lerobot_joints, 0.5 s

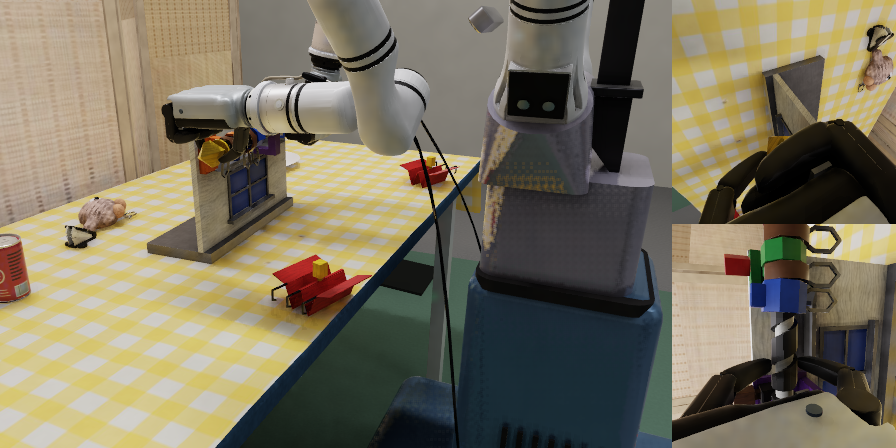R joints 104 -80 32 -74 102 64 79, 429 -29 194, 92 -23 -32, -33 0 -94, 21, tips -7 77 132, -5 123 139, -14 89 85, -32 88 81, -51 93 79. L joints -49 -78 8 -117 47 97 31, 417 213 194, 36 -47 -81, 91 -2 42, 25, tips 14 72 133, 16 120 140, 20 86 84, 37 87 77, 55 94 72. Camera -49 878 391, 36 -86 -35, -92 -39 0
{"right_j1.pos": 103.5, "right_j2.pos": -80.4, "right_j3.pos": 32.2, "right_j4.pos": -74.4, "right_j5.pos": 101.6, "right_j6.pos": 64.5, "right_j7.pos": 79.2, "right_grip.pos": 20, "right_thumb_x.pos": -7.4, "right_thumb_y.pos": 77.4, "right_thumb_z.pos": 132.3, "right_index_x.pos": -5.4, "right_index_y.pos": 122.5, "right_index_z.pos": 138.8, "right_middle_x.pos": -13.9, "right_middle_y.pos": 88.6, "right_middle_z.pos": 85.5, "right_ring_x.pos": -31.9, "right_ring_y.pos": 88.0, "right_ring_z.pos": 81.1, "right_little_x.pos": -51.1, "right_little_y.pos": 93.5, "right_little_z.pos": 78.8, "left_j1.pos": -48.6, "left_j2.pos": -77.7, "left_j3.pos": 7.5, "left_j4.pos": -117.0, "left_j5.pos": 47.1, "left_j6.pos": 97.2, "left_j7.pos": 31.5, "left_grip.pos": 24, "left_thumb_x.pos": 13.5, "left_thumb_y.pos": 71.9, "left_thumb_z.pos": 133.1, "left_index_x.pos": 15.5, "left_index_y.pos": 120.3, "left_index_z.pos": 139.7, "left_middle_x.pos": 20.2, "left_middle_y.pos": 86.1, "left_middle_z.pos": 83.8, "left_ring_x.pos": 37.4, "left_ring_y.pos": 87.4, "left_ring_z.pos": 77.3, "left_little_x.pos": 55.5, "left_little_y.pos": 94.1, "left_little_z.pos": 72.5}

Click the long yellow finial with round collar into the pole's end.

{"right_j1.pos": 104.9, "right_j2.pos": -79.3, "right_j3.pos": 28.4, "right_j4.pos": -82.9, "right_j5.pos": 93.7, "right_j6.pos": 59.4, "right_j7.pos": 90.1, "right_grip.pos": 0, "right_thumb_x.pos": -7.4, "right_thumb_y.pos": 77.4, "right_thumb_z.pos": 132.3, "right_index_x.pos": -5.4, "right_index_y.pos": 122.5, "right_index_z.pos": 138.8, "right_middle_x.pos": -13.9, "right_middle_y.pos": 88.6, "right_middle_z.pos": 85.4, "right_ring_x.pos": -31.9, "right_ring_y.pos": 88.0, "right_ring_z.pos": 81.1, "right_little_x.pos": -51.1, "right_little_y.pos": 93.5, "right_little_z.pos": 78.7, "left_j1.pos": -52.1, "left_j2.pos": -71.9, "left_j3.pos": 5.9, "left_j4.pos": -121.3, "left_j5.pos": 41.0, "left_j6.pos": 90.8, "left_j7.pos": 30.0, "left_grip.pos": 0, "left_thumb_x.pos": 13.5, "left_thumb_y.pos": 71.6, "left_thumb_z.pos": 133.2, "left_index_x.pos": 15.5, "left_index_y.pos": 120.0, "left_index_z.pos": 139.6, "left_middle_x.pos": 20.2, "left_middle_y.pos": 86.1, "left_middle_z.pos": 83.8, "left_ring_x.pos": 37.4, "left_ring_y.pos": 87.4, "left_ring_z.pos": 77.2, "left_little_x.pos": 55.5, "left_little_y.pos": 94.1, "left_little_z.pos": 72.5}
